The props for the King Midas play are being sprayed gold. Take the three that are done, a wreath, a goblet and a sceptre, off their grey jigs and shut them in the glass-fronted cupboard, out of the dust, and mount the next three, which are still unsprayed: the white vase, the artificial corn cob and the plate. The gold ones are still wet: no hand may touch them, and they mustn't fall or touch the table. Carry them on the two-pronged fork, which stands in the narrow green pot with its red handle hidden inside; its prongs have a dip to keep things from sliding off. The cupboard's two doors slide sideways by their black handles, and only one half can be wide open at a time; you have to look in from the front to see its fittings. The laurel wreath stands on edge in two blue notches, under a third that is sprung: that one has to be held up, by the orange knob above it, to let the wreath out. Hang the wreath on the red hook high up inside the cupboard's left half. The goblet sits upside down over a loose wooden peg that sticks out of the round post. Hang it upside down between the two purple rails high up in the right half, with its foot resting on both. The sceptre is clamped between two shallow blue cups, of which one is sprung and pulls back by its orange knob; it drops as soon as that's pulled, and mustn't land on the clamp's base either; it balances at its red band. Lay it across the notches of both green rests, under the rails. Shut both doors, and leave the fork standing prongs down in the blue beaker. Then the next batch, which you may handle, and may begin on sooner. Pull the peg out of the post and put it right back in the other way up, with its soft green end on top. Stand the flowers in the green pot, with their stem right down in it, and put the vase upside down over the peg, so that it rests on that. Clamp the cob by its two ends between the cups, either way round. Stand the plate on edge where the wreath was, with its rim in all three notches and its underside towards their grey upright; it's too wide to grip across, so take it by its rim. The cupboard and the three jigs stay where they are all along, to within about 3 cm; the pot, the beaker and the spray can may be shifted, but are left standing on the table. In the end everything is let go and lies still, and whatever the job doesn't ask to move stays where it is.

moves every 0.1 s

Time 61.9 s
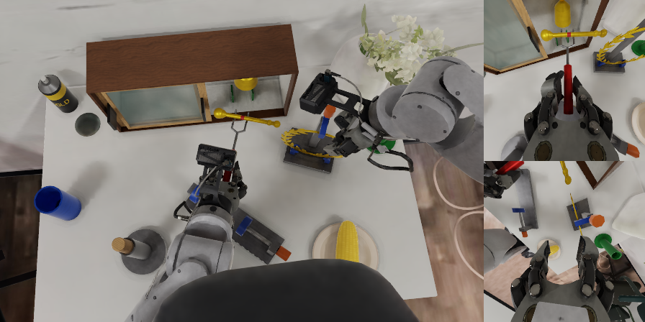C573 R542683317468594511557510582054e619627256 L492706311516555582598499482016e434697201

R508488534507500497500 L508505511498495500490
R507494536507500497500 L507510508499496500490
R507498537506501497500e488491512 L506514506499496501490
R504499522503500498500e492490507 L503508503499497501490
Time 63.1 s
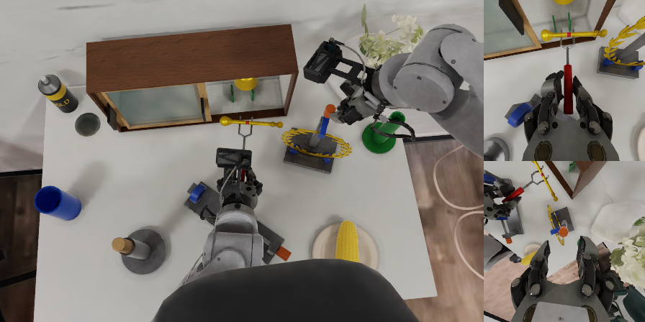C573 R544681331471594519557500582054e614622260 L498721313505558581600500494015e444698202

L501507498
L500507498
L500507499500498500490
L500506499
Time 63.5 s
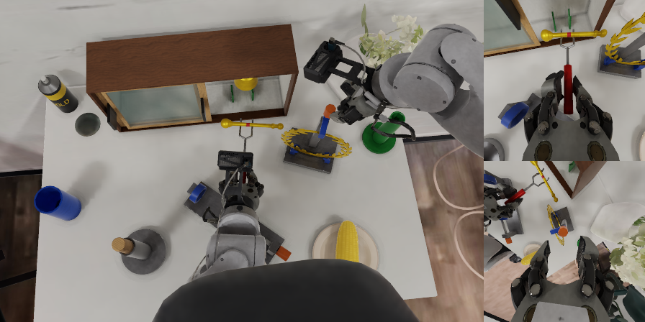C573 R545681332472594519557500582054e614621260 L498723313504558581600500495015e445698200

L500505499
Re499493499 L499503499
Re499493499
hold
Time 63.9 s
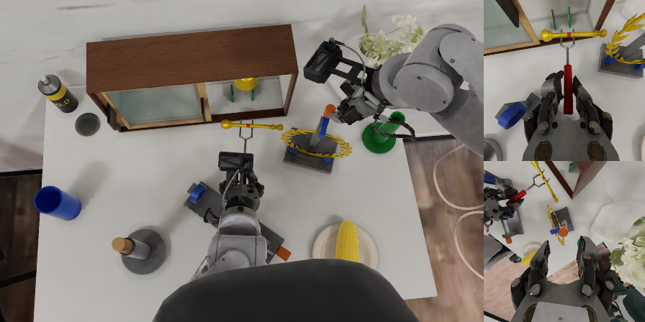C573 R544681331472594519557500582054e614620260 L498724313504558581600500495015e446698200

hold
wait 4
L501501511500498501490
L502502522500495501490
L503500529500494500490
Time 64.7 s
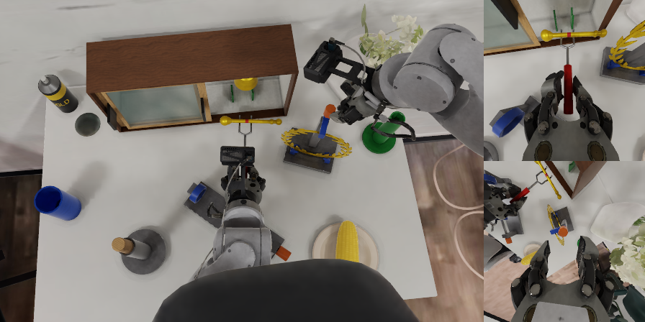C573 R545681332472594519557500582054e614620260 L499725316501559581600500499015e449698203

L503499529501494500490
L502500529501494500490
L503501528501495500490
L503501528501495500490
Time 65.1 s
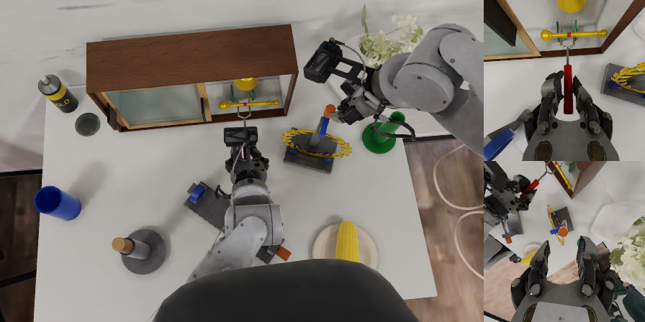C573 R545681332472594519557500582054e614620260 L500726328494558581600500508015e456695213

L502501527500495500490
L500502523500497500490
L498502519
L497503516
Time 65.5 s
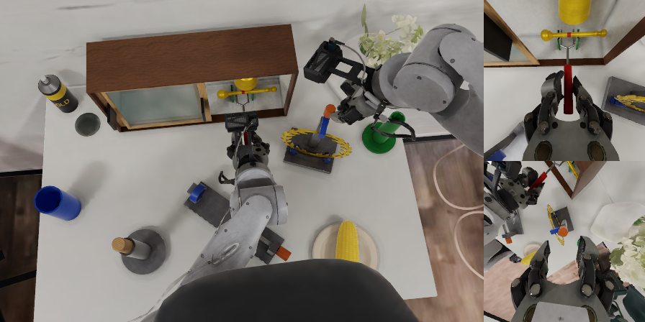C573 R545681332472594519557500582054e614620260 L500727337491558581599500511015e460693219

L498503516
L499505511
L500509504
L501511501
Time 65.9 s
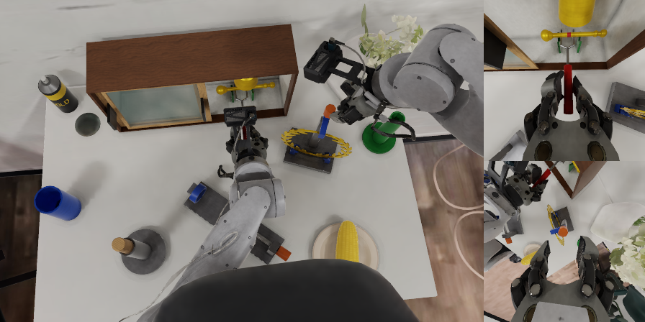C573 R545681332472594519557500582054e614620260 L499730340491557581599500511015e461692222

L501511500e495500504
L500511500e495500504
L499508501
L500507500
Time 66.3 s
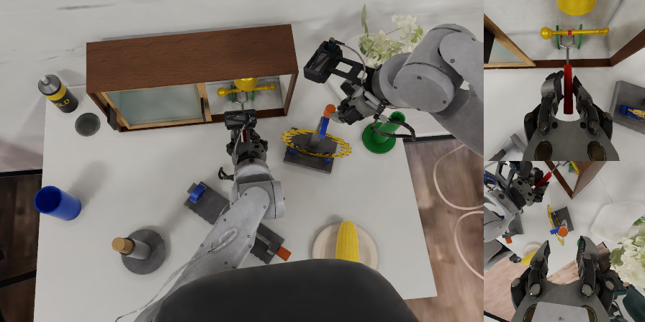C573 R545681332472594519557500582054e614620260 L499734340491557581599500511015e460692223

L500507500
L501507500
L500508500
L501506500
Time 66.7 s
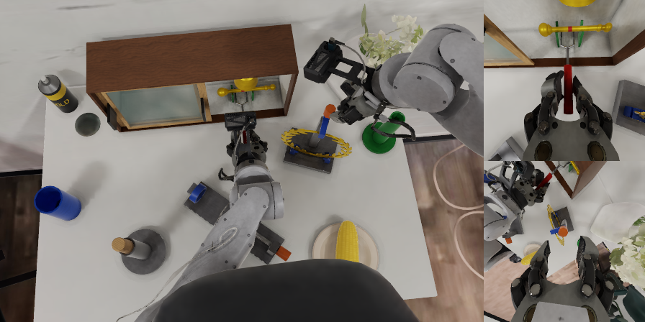C573 R545681332472594519557500582054e614620260 L499736340490557581599500511015e460692223

L500504500
L501501500e496500503
hold
hold
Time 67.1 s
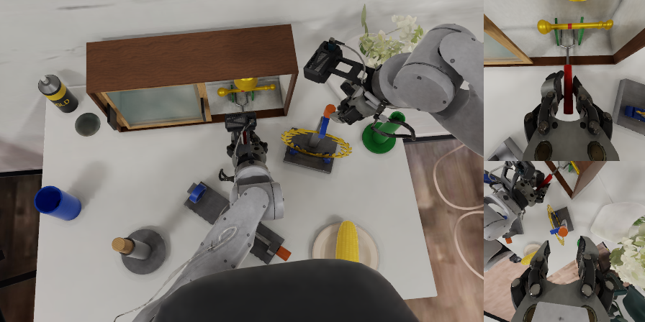C573 R545681332472594519557500582054e614620260 L499737340491558581599500511015e460692223

hold
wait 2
L501500493
L501500487
L502501483
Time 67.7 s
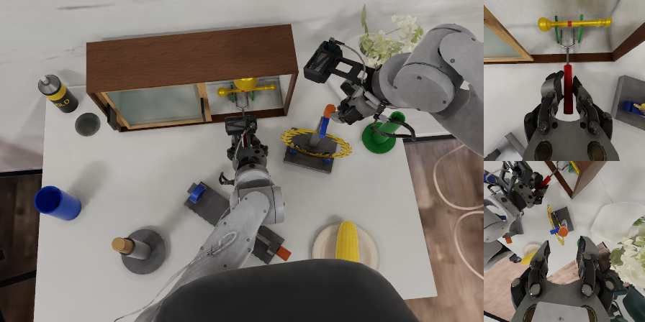C573 R545681332472594519557500582054e614620260 L499736337491558581599500511015e458693221

L502501483
L500495477500503500490
L498489471500506500490
L495486468501509500490
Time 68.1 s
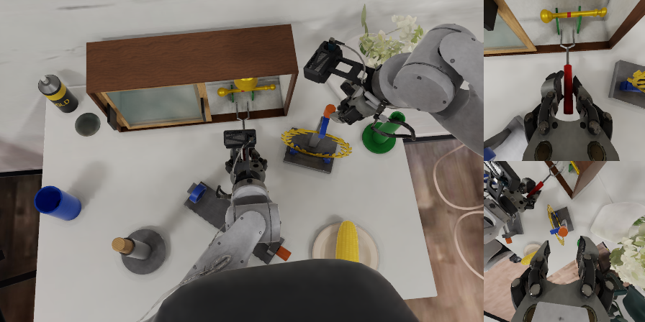C573 R545681332472594519557500582054e614620260 L499734329494558581600500508015e454695215

L495485467501510500490
L496490476500507500490e485505475
L496488477500507500490e487503476
L494485472500507499490
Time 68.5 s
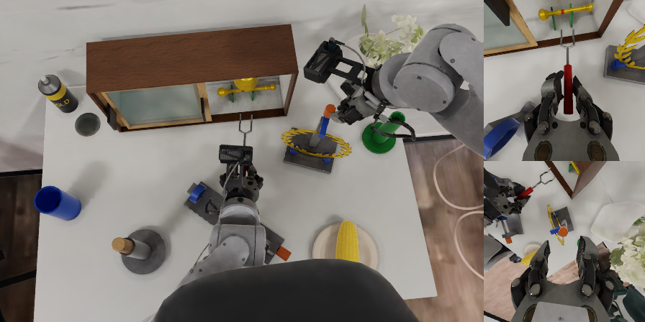C573 R545681332472594519557500582054e614620260 L497728317505557582600500494015e445698204

L494487477501506500490
L492480475501507500490
L488469469501509499490
L489463467503510499490
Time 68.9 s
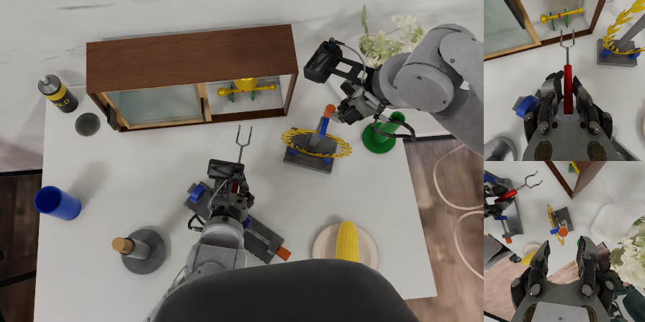C573 R545681332472594519557500582054e614620260 L494721308513557581599499485015e435698196

L493465470503511499490
L509473476503513499490
L521480483503514499490
L532489491503514499490
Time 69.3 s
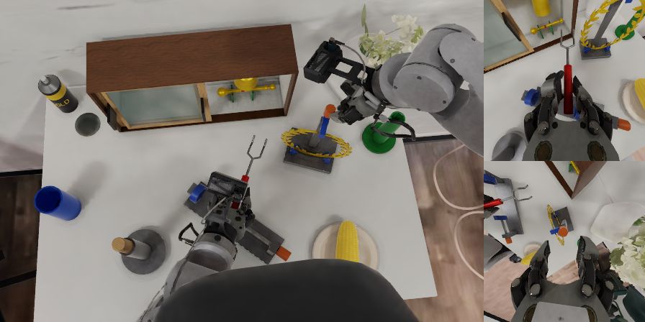C573 R545681332472594519557500582054e614620260 L499709297530553580594499465015e426696192

L534493497503512499490
L533497499503511499490
L521498500502507499490
L517499500501505499490e508502502
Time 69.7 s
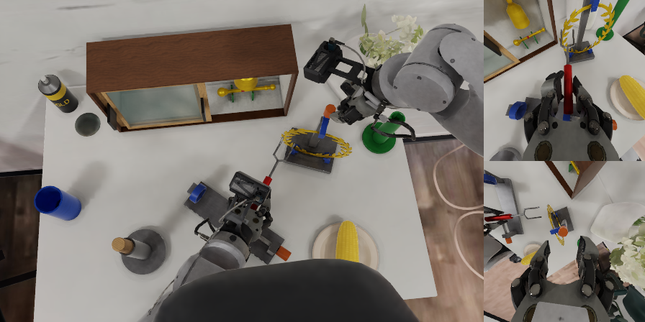C573 R545681332472594519557500582054e614620260 L510708297541550577589499454015e427696196

L518498500502506499490e509502503
L518498501502505499490
L514499500501504500490
L513498500501504500490
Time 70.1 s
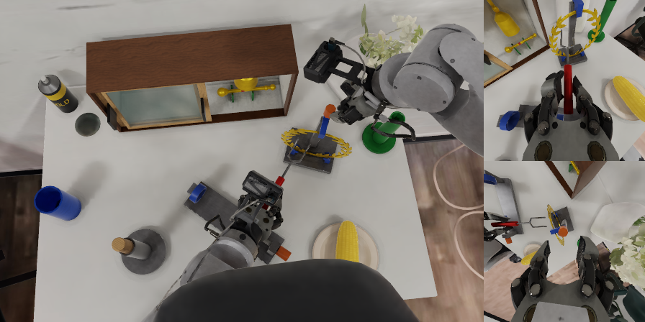C573 R545681332472594519557500582054e614620260 L516708297546548575585500448015e430697197

L510499500501504499490
L508499500501503499490
L507499500
L508499500500502500490
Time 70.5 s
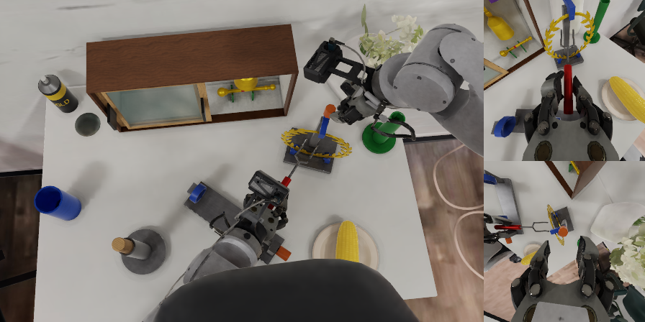C573 R545681332472594519557500582054e614620260 L519708297549547573583500445015e430697198

L508499500501503500490
L506499500
L503499500
hold
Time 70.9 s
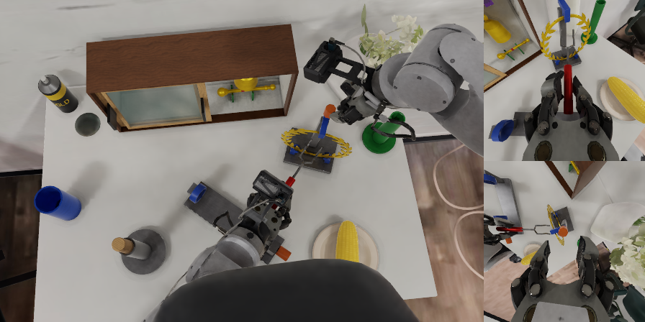C573 R545681332472594519557500582054e614620260 L520707297550547573582500443015e432697199

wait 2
R496511503 L506499504500497500490
R492523505500501500500 L512500507500493500490
R491532504 L516500507499492499490
R491533504499501499500 L516501506499493499490
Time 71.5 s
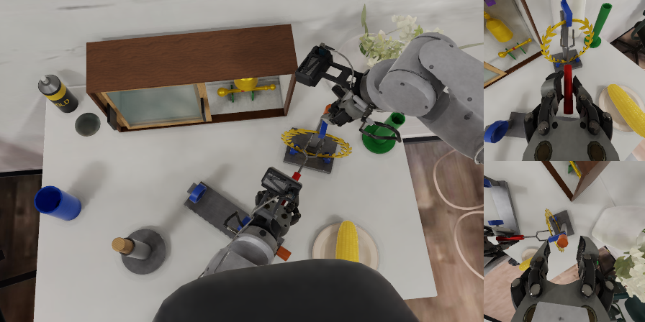C573 R541689334471594520558500582054e612622262 L524708299543547577587499451015e438698200

R495520502500501499460 L515500507500492500490
R499508500500500499460 L515500507500492500490
R500501500500500500460 L511496503500496500490
R500500500500500500476 L504493501
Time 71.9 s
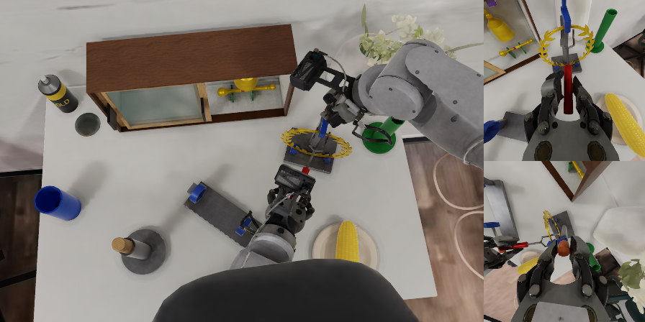C573 R541692334472594520558500582023e611623264 L529707301537547580591500458015e446698202

R500500500500500500477 L500491500
R500500500500500500477 L500489500
R500500500500500500477 L500493500
L500496501
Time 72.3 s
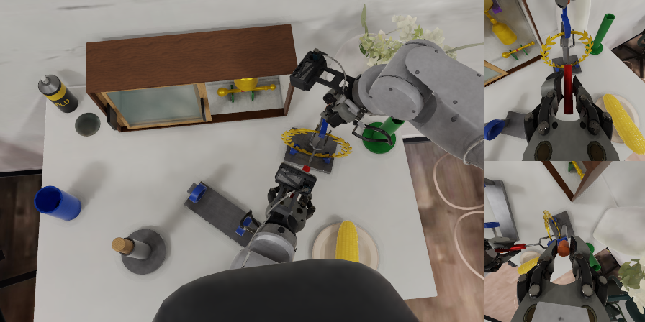C573 R541692334472594520558500582023e611623263 L529704301537547580591500458015e446698203

R501495500
R501490500
R500485501
R500484501
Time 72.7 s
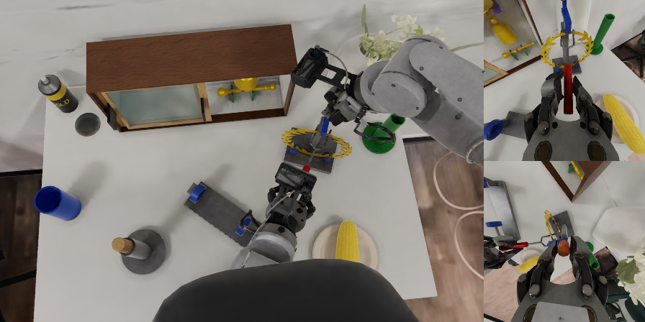C573 R541689334472594520558500582023e611622263 L529704301537547580591500458015e446698203

R500484501
R500485501
R500490501 L500496500
R500495501 L500492500
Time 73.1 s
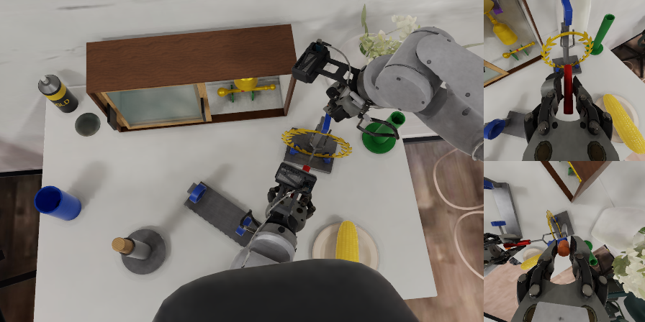C573 R541685334472594520558500582023e611620263 L529703301537547580591500459015e447698203

R500497501 L501491500
R500497501 L501494500
R500498500 L501495500
L501495500
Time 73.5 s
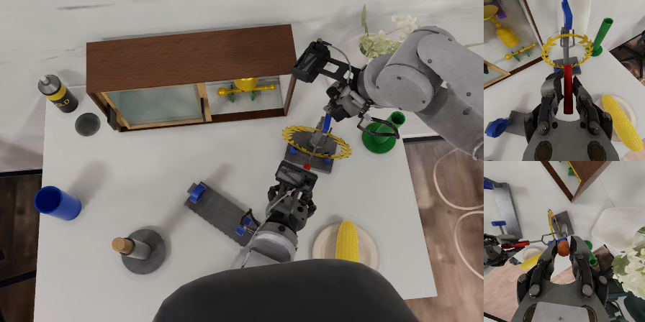C573 R541685334472594520558500582023e611620263 L529701302537547580591500459015e447698204

L501494500
L500494499
Re500498500 L501496499e498500504
L501496500
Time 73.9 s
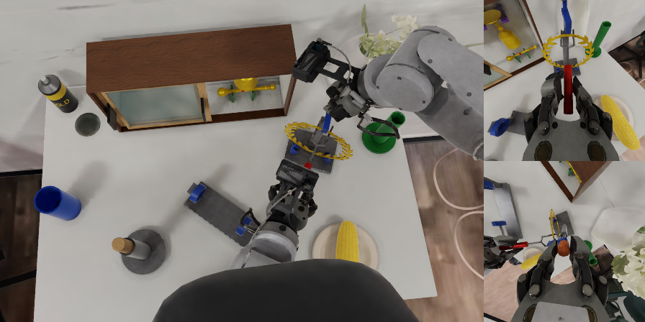C573 R541684334472594520558500582023e611620263 L529699302537547580591500459015e447698204

hold
hold
hold
hold
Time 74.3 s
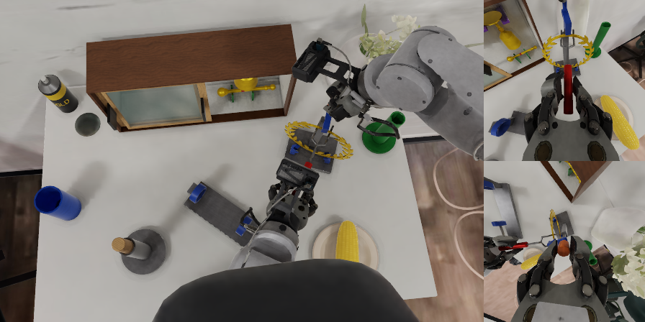C573 R541684334472594520558500582023e611620263 L529699302537547580591500458015e446698205

L497501496500503500490
L493501492500505500490
L490501491500505500490
L490501491500506499490
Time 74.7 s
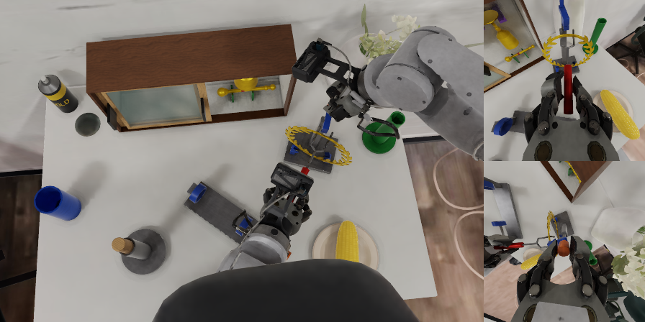C573 R541684334472594520558500582023e611620263 L527699299541547578588500453015e442698204

L491500491501506499490
L490501491501505500490
L491501490501506500490
L490501491500506500490
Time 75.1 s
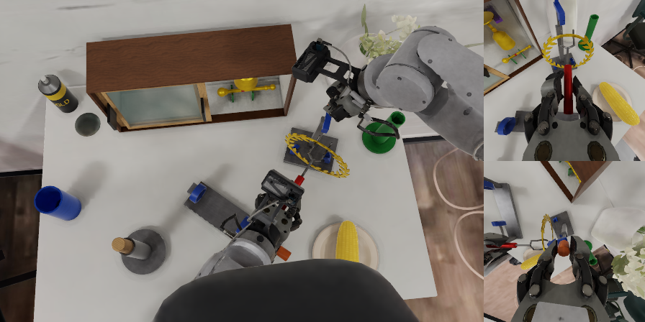C573 R541684334472594520558500582023e611620263 L523699294549546574583499445015e434697201

R500510500 L482497494500503500490
R500519500 L475493496
R501525500 L471491497
R501525500 L471491497500501500490
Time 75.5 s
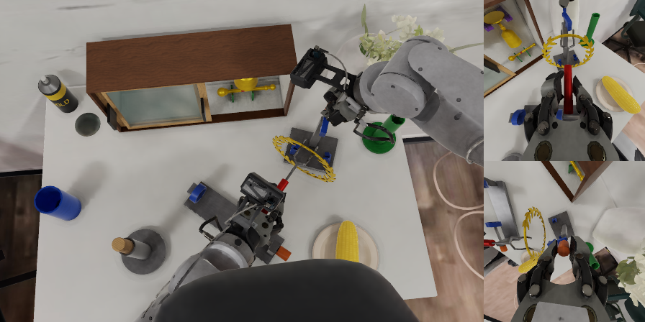C573 R540690334472594520558499582023e611622263 L515697293551546573582499443015e427696198

R501516500499500500527 L471487499500505500490
R501506500499501500527 L469484501500507501490
R500501500500500500524 L467479504501509501490
R499501499500500500507 L468477505501511500490e474489504
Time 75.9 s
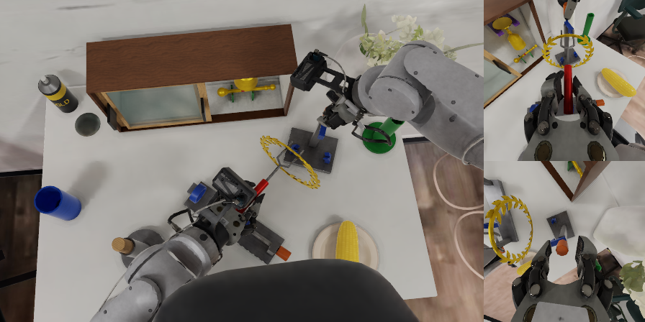C573 R541694334472594520558500581049e611623264 L503690291561547565574498432015e415692198

L478485506501506500490e486494503
R500486499 L481487507501504501490
R500471499 L482487502500507501490
R499462501 L477483505502507500490
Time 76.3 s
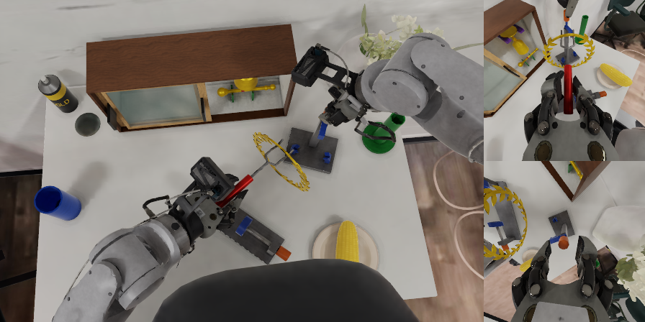C573 R541687334472594520558500581049e611621263 L496684292567546558566498425015e408689200

R486470501504502503500 L474484504501507500490
R473477501507505505500 L471484504500507501490
R475487497505503504500 L476489504501504501490
R472492497506503505478e499506503 L477492503501502501490
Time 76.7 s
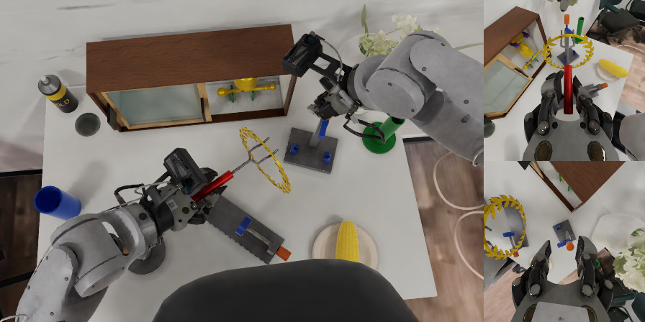C573 R533678335469590529564497577046e610619263 L487678293572546552559499419015e401684201

R467494498508505506478e498510504 L477493499500503500490
R465497495507504507485 L475493500500502501490
R465497495507504507500 L474495499
R464496496508505507500 L473497497
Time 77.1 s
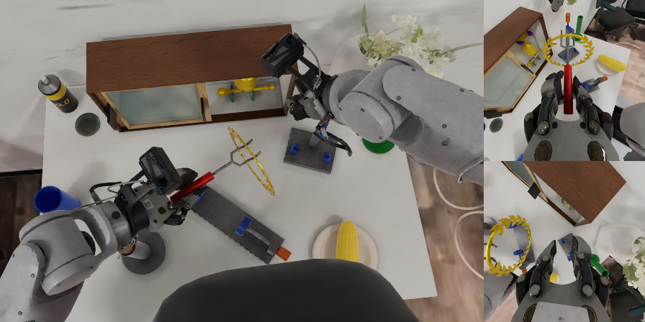C573 R520675335463583543571495570028e609622265 L478676292573546550557500418015e396680198

R464496495507504506500 L475498497
R464497495507504506500 L474499496
R462496496508505506500 L472500495499498500490
R464497495507504506500e483514513 L473502495499497500490
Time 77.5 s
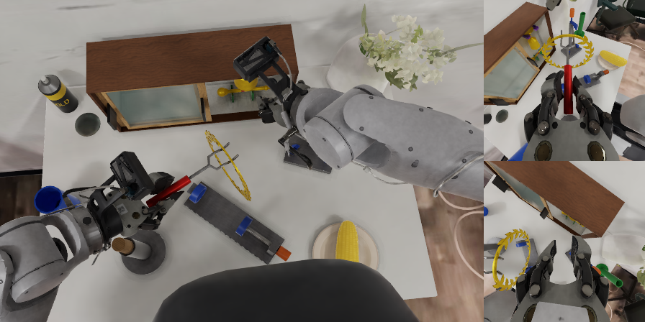C573 R506673335461573555577494563028e603624269 L468675290572547551558499418015e392676191

R463499494507503506500e481518514 L473503494500496500490e501497476
R461501495507504507500 L471504492500495500490
R464503493505503505500 L474504492499496500490
R464505494505502505500 L473504492499496500490
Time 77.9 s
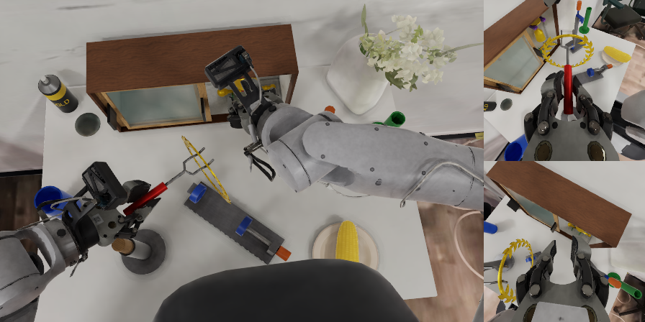C573 R495672334459565564581494558028e596628274 L458676287570547554561499421015e393675182

R462506496506502505500 L470504492500495500490
R466508495504502504500 L473503493500495500490
R466510494503501504500 L474503493499495500490
R464511496504501505500e471527507 L471504492499495500490
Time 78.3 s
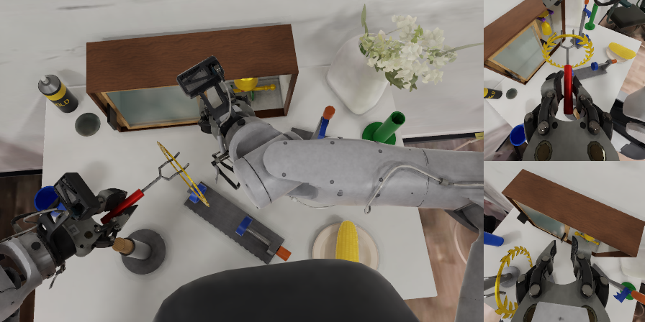C573 R480673334458555572584495554028e585635278 L447677283566547558566500425015e395673173

R467513495503501504500e472527505 L473505492499495500490
R467517494501500503500 L473504493500495500490
R466518496502500503500 L471504492500495500490
R468518496502500503500 L472504493499495500490
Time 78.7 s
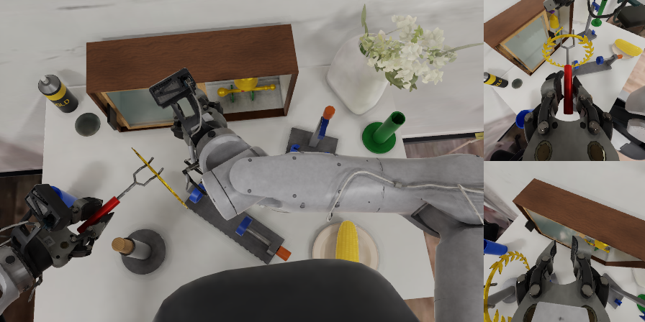C573 R468678333456549575585496553028e574646279 L436678280562548562571500429015e399672166

R469524493499499503500 L473504492499495500490e503491484
R468525495499499502500 L472504492500495500490e503490483
R469523496500499502500 L472504491499495500490
R469525495500498502500 L473504492499495500490
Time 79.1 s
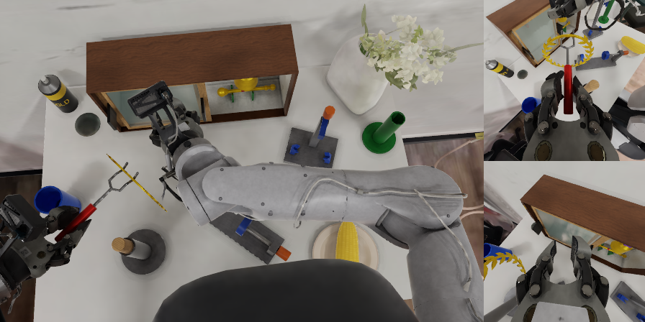C573 R458685333454547575585498553028e565655277 L427679278559548565575499433015e400670161

R469527495500497501500 L472504492500495500490
R470529495500497501500e473527486 L472504492500495500490
R470527495e472528483 L472503492499495500490e501490489
R470530494498498501500 L472503492499495500490e499488489
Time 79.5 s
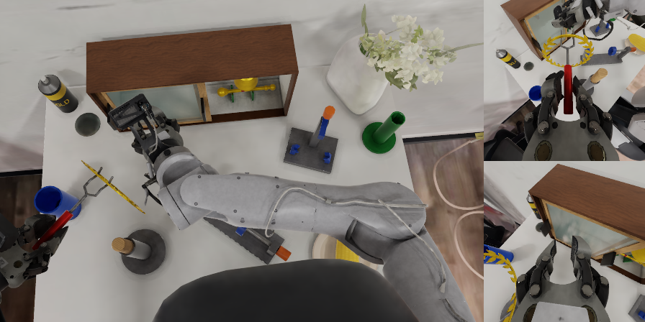C573 R445695332450544575583498556028e554664272 L415681274554549569579500439015e402668157

R471526495499498501500 L474504492499496500490
R481517496 L483503494
R484513496500499501500 L486501495500498500490
R484512497e486512488 L487501496500498500490
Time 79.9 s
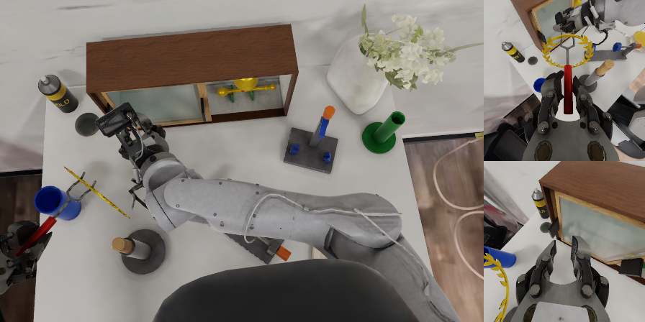C573 R437701332449543574582499557028e546668268 L409682272551549570581500441015e402666155

R486514497e486512487 L487501496500497500490e498490493
R488513496498499501500 L489501497e497489493
R490510497 L490503496
R493508498 L492502497500499500490
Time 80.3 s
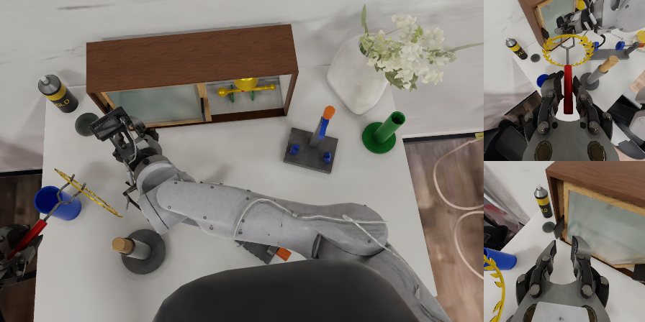C573 R433705331448543574581500558028e542671265 L405682271550549571582499443015e401663153

R493506498 L494501498
R494505498 L495501498e497490495
R494505498500499500500 L495500499500499500490e496488495
R494505498 L494502498
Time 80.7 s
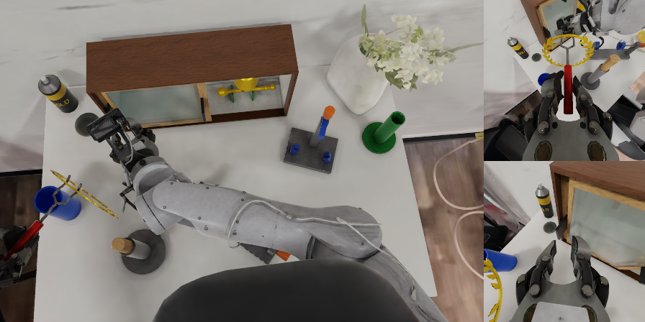C573 R431706331447543574581499558028e539671263 L403682270549549572583499444015e401661152

R495506497e495506493 L494501498500498500490
R496504497e496507493 L496501499
R498505497 L498500499e497492497
R499503498 Le496491498
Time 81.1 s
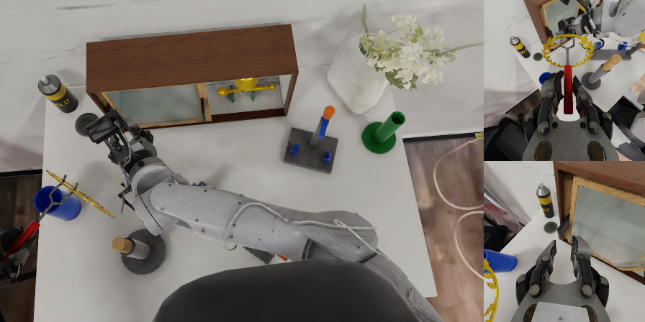C573 R430707331447543574581499558028e538672262 L402682270548548573584499445015e401660151

R499502498 L499501499
R499501498
R499501498
R499502499
R499502499
R499501498
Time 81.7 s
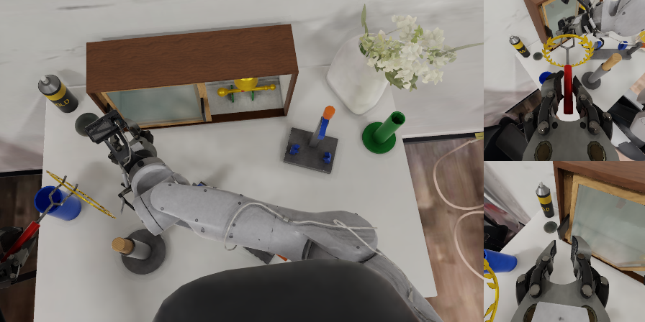C573 R430707331447543573581499559028e538672261 L402682270548549573584499445015e400658151

R499501498
R499501498
R500501499
R500501499
R499501498
R496505504
R492509509500499501500
R490510511
R489511510
